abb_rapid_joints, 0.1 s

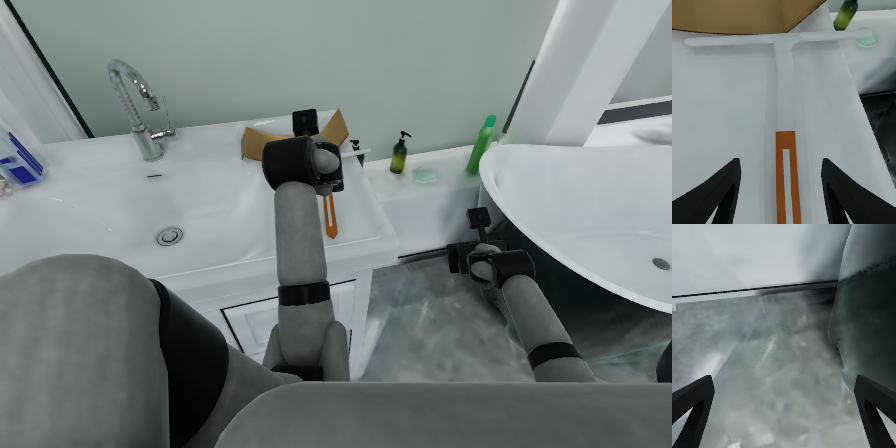R joints 7 13 0 -97 1 41 0, 579 -270 -146, 72 -11 -69, 2 -98 17, 89. L joints 7 -18 -10 -129 -9 82 6, 585 95 78, 73 -8 -67, 3 -99 15, 51. Torso joints 564. Base. Camera 63 59 490, 69 0 -72, 0 -100 0
T_ROB_R: MoveAbsJ [6.8,13.4,0.0,-96.9,0.5,40.8,-0.4], vmax, fine, tool0;
T_ROB_R: g_MoveTo 89.3;
T_ROB_L: MoveAbsJ [6.8,-18.2,-10.4,-129.5,-8.6,82.4,6.0], vmax, fine, tool0;
T_ROB_L: g_MoveTo 51.0;
Set_torso [563.6];
Set_base [0.0,0.0,0.0];

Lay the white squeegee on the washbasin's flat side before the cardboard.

Stop;
